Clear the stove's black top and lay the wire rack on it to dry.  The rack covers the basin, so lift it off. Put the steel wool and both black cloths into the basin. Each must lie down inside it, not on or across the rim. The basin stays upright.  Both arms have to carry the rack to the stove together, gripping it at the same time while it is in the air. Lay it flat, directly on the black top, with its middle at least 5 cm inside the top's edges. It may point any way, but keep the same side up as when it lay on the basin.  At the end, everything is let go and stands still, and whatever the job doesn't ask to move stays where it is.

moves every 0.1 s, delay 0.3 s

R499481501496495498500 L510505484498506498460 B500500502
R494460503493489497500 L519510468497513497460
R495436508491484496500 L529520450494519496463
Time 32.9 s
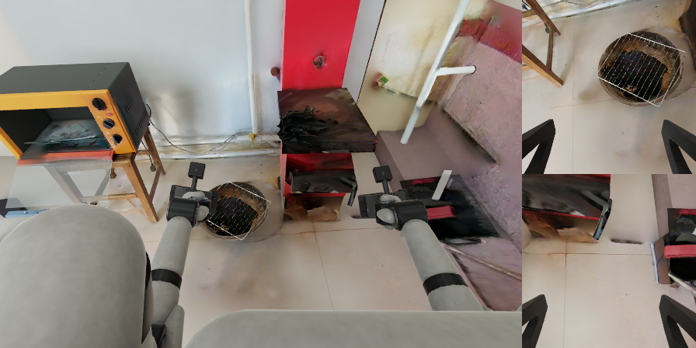C545 R593659380514568572598480500089e581602264 L450657383488566575598520497089e459604263

R494426510490482495500 L532527440492521496483
R495425508489481494500 L538527445492522496500
R495426507488481494500 L541523455492522496500
R497426506488481494500 L550518476491522496500
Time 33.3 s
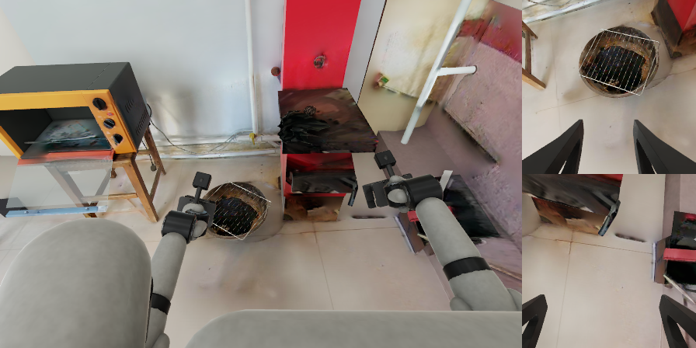C545 R592641380505577563595477520089e591594269 L460661368508569572596515476038e453605254

R498424507489481494500 L554514493490521497500
R499424506489482493500 L546507508492517499500
R500425505488483493500 L537503515494513499500
R502423504489483493500 L519501511497507500500
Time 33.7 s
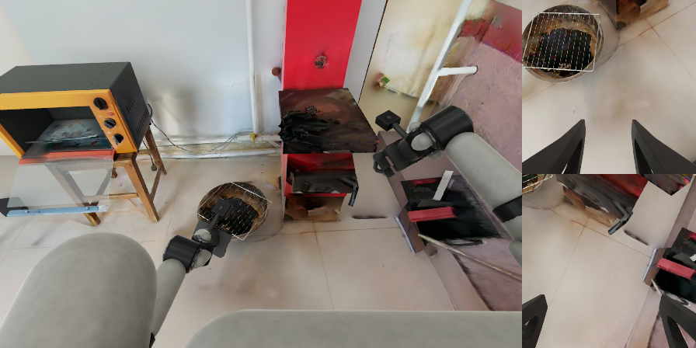C545 R588613383495587549584477550089e606569279 L480671355532577556584503447038e448603249

R502419505491481494500 L506499505499503500500
R505419499493480495500
R506423493494479496500 L498500499
R513432481497479498500 L498500499
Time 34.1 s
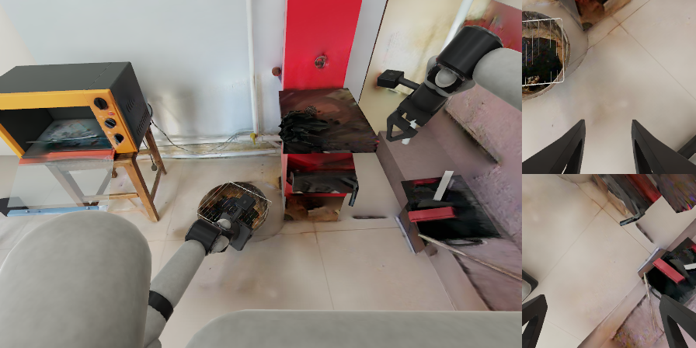C545 R587590383491595531569483571089e609540286 L491671359539578549578500438038e449601258

R518439472499479500500 L498501498
R526450459502480503500 L498501498
R527457453505480506500
R528467457505484506500e516475445
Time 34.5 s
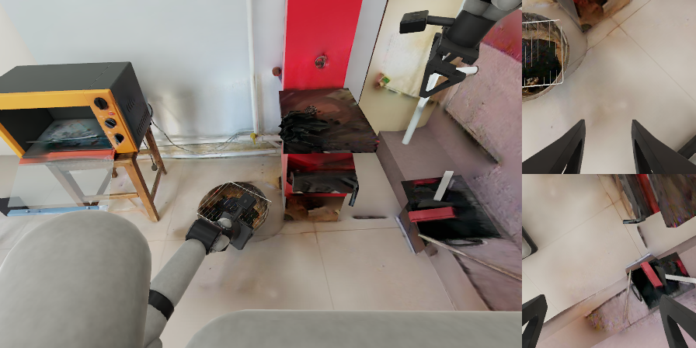C545 R591561378487597521544486589089e610519280 L491671359539578548578499437038e450601258

R526479464503488504500e508480457
R513491480501494502500
R502498493
R494503500
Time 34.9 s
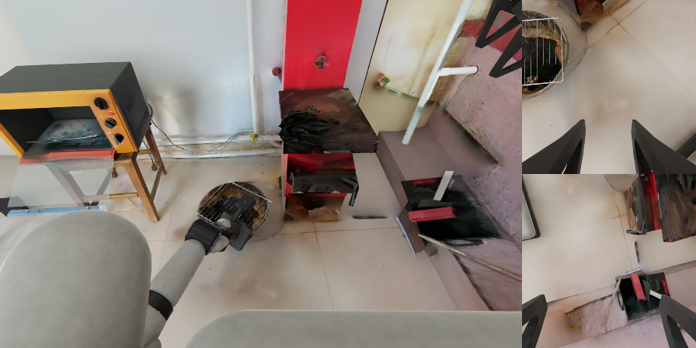C545 R603543360474594522519482597089e617509260 L490671359539579548578499437038e449601258

R493503500
R493503500
R494502500
R497502500
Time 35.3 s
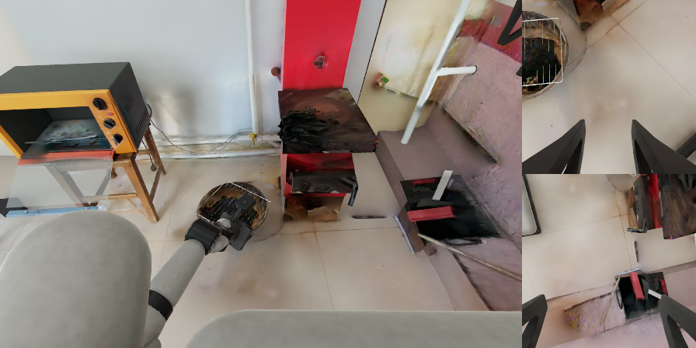C545 R605542358474594523519482597089e618507256 L490671359539579548578499437038e449601258

hold
hold
hold
hold
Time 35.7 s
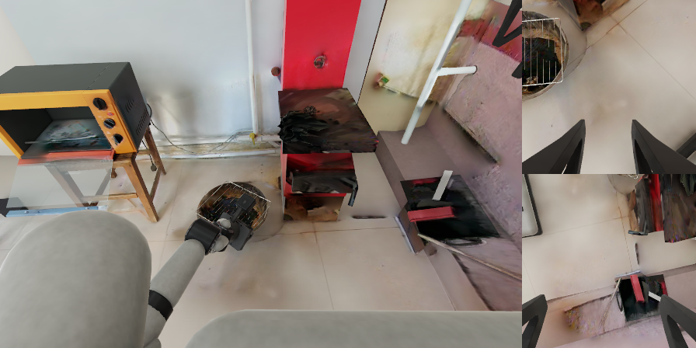C545 R604543358474594522517482597089e618507257 L490671359539579548578499437038e449601259

B505502501
B509504501
B514505502
B517507502
B518507502
B518508502
B518508502
B518508503
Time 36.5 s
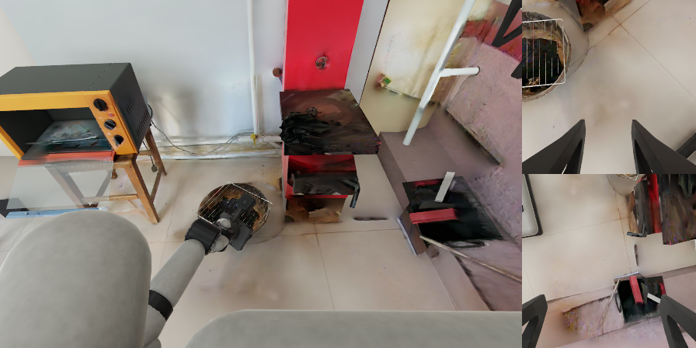C545 R603543358473594522517482597089e618507256 L490671359539579548578499437038e449601258

B518508503
B518508502
B518508502
B518508502
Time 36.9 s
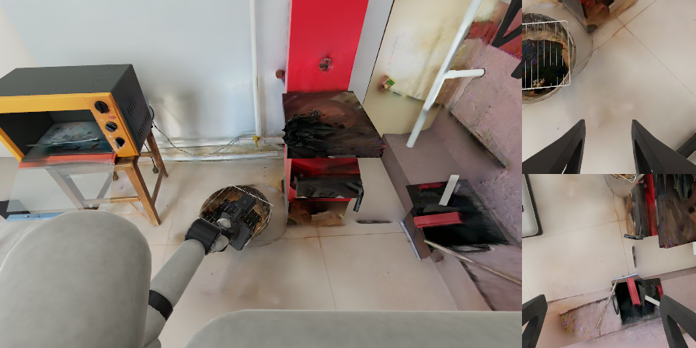C545 R603543358473594522517482597089e618507256 L490671359539579548578499437038e449601258

B518508502
B518508502
B519508503
B519508503
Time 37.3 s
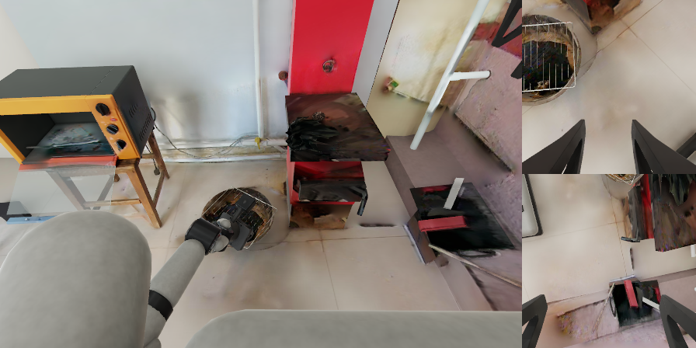C545 R603543358473594522517482597089e618507256 L490671359539579548578499437038e449601258

B519508502
B518508502
B518508502
B518508502
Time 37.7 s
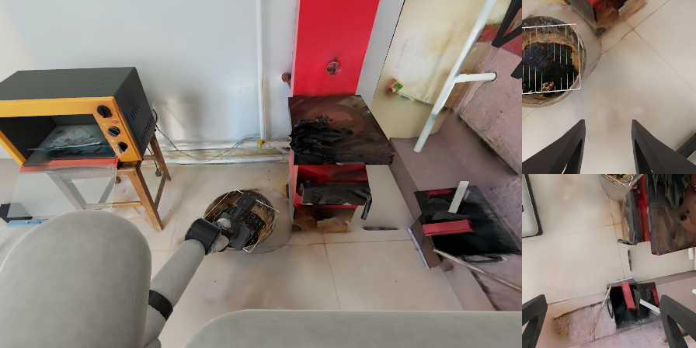C545 R603543358473594522517482597089e618507256 L490671359539579548578499437038e449601258

B518508503
B518508502
B518507502
B518507502
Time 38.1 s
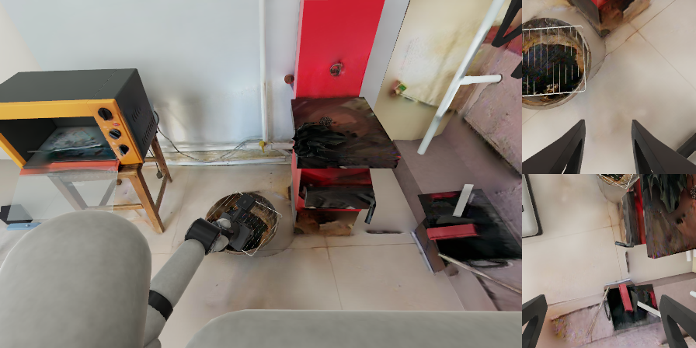C545 R603543358473594522517482597089e618507256 L490671359539579548578499437038e449601258

B518507502
B518508503
B519508503
B519508502
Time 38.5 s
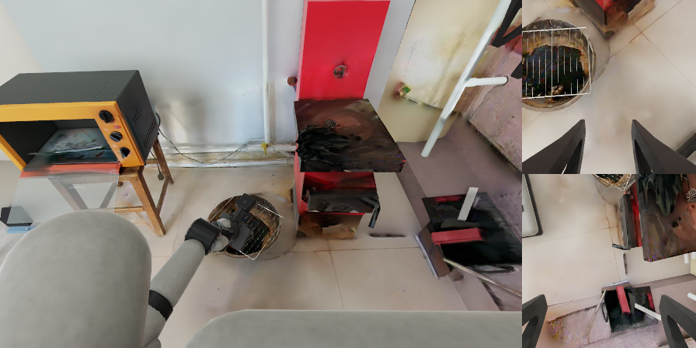C545 R603543358473594522517482597089e618507256 L490671359539579548578499437038e449601258

B519508502
B518508502
B518508502
B518508503
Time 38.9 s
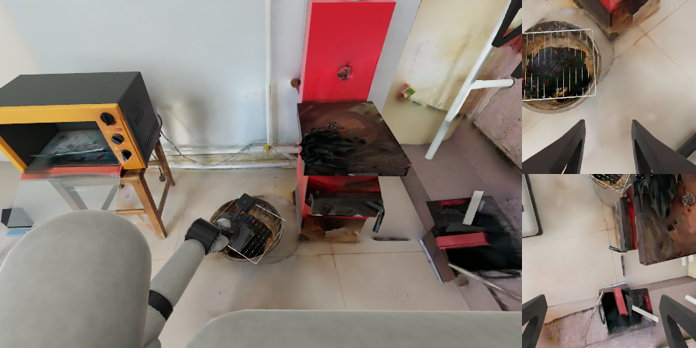C545 R603543358473594522517482597089e618507256 L490671359539579548578499437038e449601258

B518508502
B518508502
B518508502
B518508503
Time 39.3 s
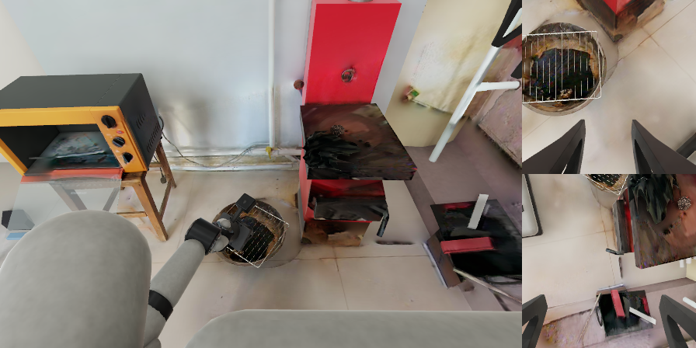C545 R603543358473594522517482597089e618507256 L490671359539579548578499437038e449601258

B518508503
B519508502
B519508502
B519508502
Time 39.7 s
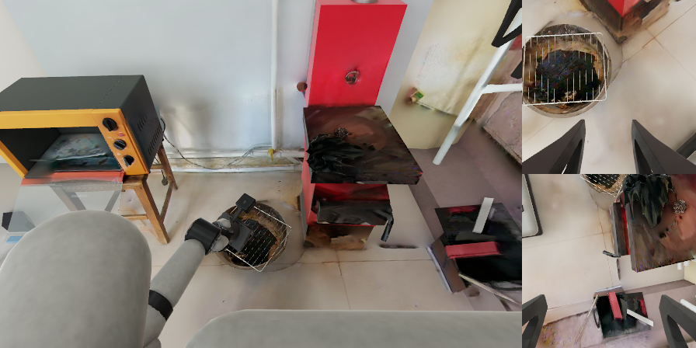C545 R603543358473594522517482597089e618507256 L490671359539579548578499437038e449601258

B518508502
B518508502
B518507503
B518507503
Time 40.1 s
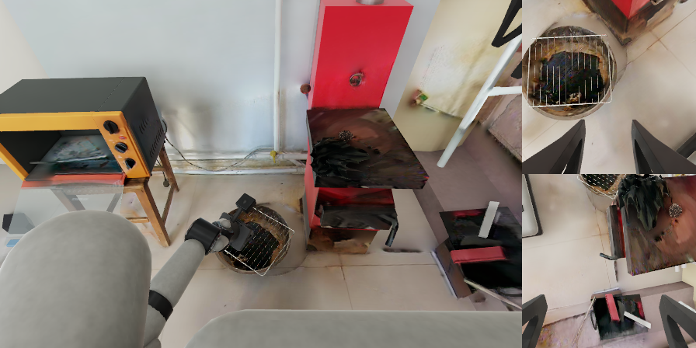C545 R603543358473594522517482597089e618507256 L490671359539579548578499437038e449601258

B518507502
B518508502
B518508502
B518508502
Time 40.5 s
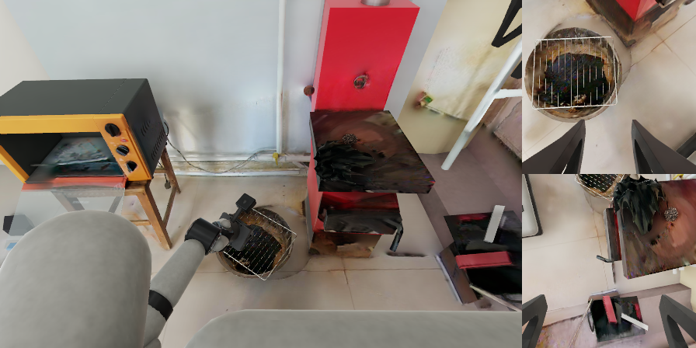C545 R603543358473594522517482597089e618507256 L490671359539579548578499437038e449601258

B519508502
B519508502
B519508503
B518508503
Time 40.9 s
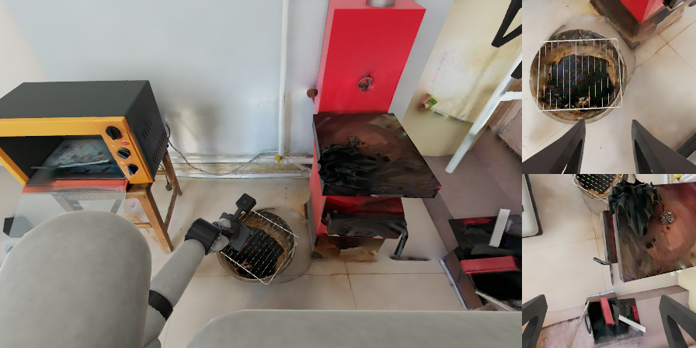C545 R603543358473594522517482597089e618507256 L490671359539579548578499437038e449601258

B518508502
B518508502
B518508502
B518508502
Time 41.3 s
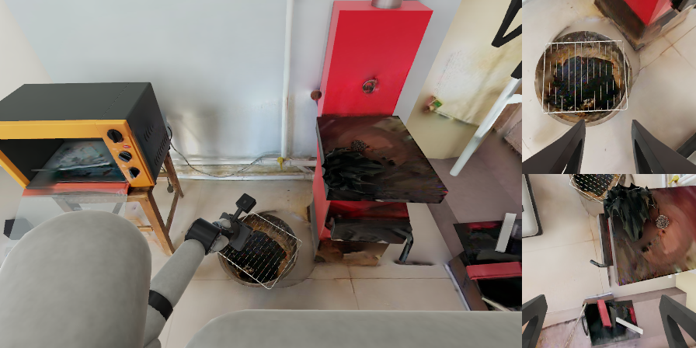C545 R603543358473594522517482597089e618507256 L490671359539579548578499437038e449601258

B518508502
B518507503
B519507503
B519507502
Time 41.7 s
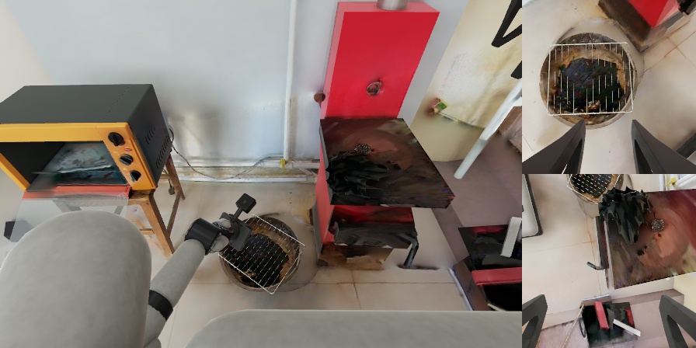C545 R603543358473594522517482597089e618507256 L490671359539579548578499437038e449601258

B519508502
B518508502
B518508502
B518508503
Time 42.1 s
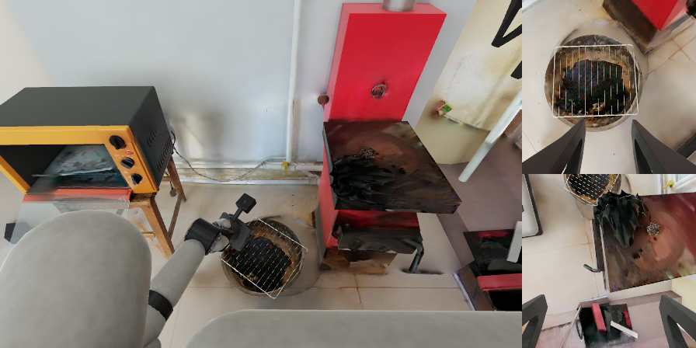C545 R603543358473594522517482597089e618507256 L490671359539579548578499437038e449601258

B518508503
B518508502
B518508502
B518508502
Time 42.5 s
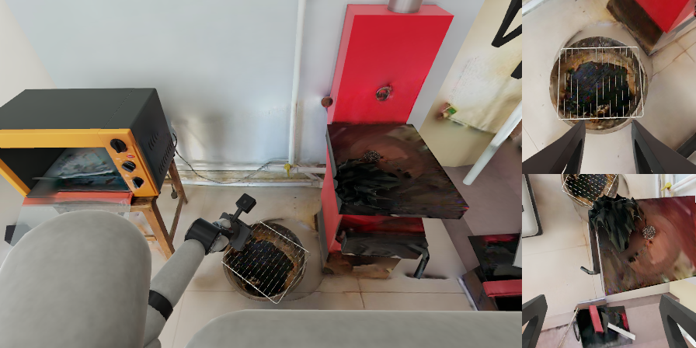C545 R603543358473594522517482597089e618507256 L490671359539579548578499437038e449601258

B519508502
B519508502
B519508502
B518508503
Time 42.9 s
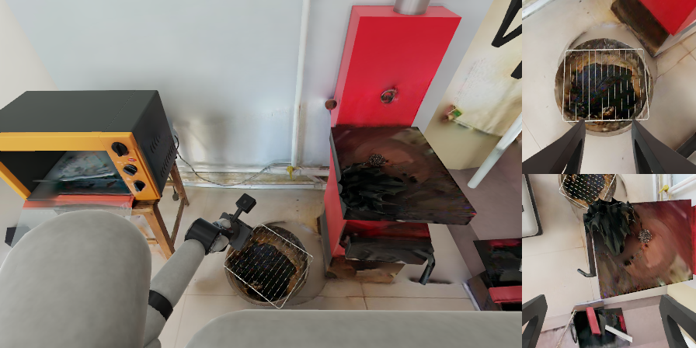C545 R603543358473594522517482597089e618507256 L490671359539579548578499437038e449601258

B518508503
B518507502
B518507502
B518507502
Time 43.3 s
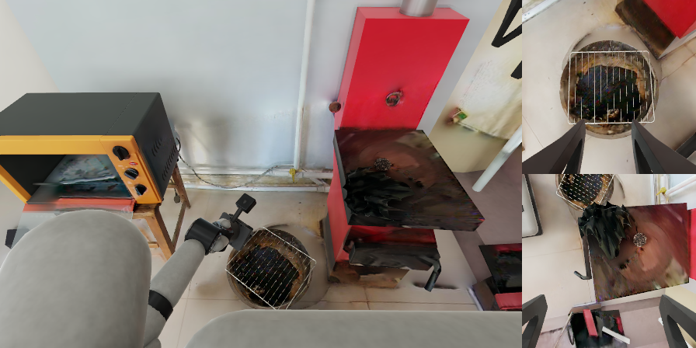C545 R603543358473594522517482597089e618507256 L490671359539579548578499437038e449601258

B518508502
B518508502
B519508502
B519508503
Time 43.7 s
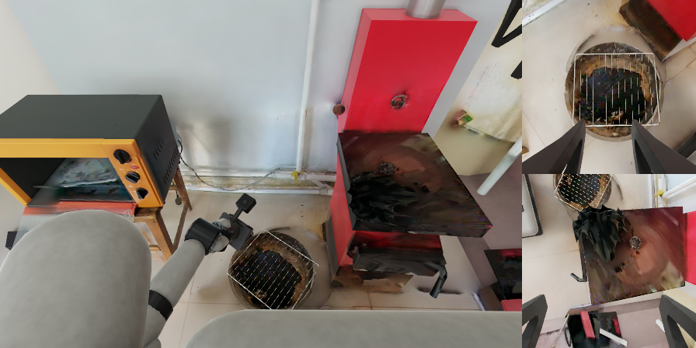C545 R603543358473594522517482597089e618507256 L490671359539579548578499437038e449601258

B519508503
B518508502
B518508502
B518508502
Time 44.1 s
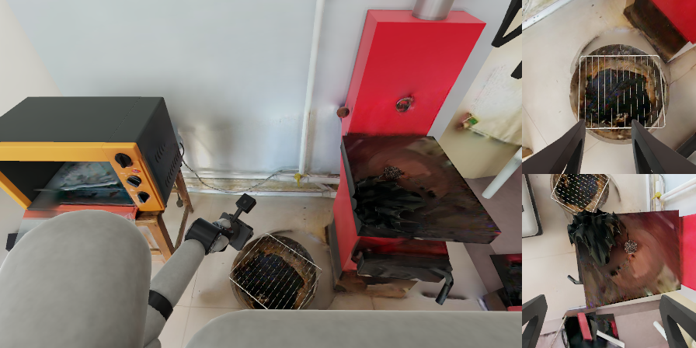C545 R603543358473594522517482597089e618507256 L490671359539579548578499437038e449601258

B518508502
B518508502
B518507503
B518507503
